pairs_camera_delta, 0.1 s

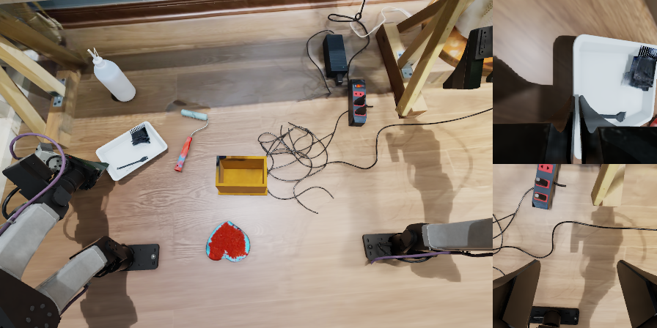R 472 -179 473, -3 -28 96, 99 -15 -1, 86. L -448 5 702, -10 -49 87, 62 -71 -33, 4. Camera 708, -2 -31 -95

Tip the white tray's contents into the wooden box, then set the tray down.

R: position x=+0 y=+0 z=+0 rotation rx=+0.0 ry=+0.0 rz=-0.1 grip=+1 | L: position x=-1 y=-19 z=-21 rotation rx=+4.4 ry=+0.8 rz=+0.7 grip=-4
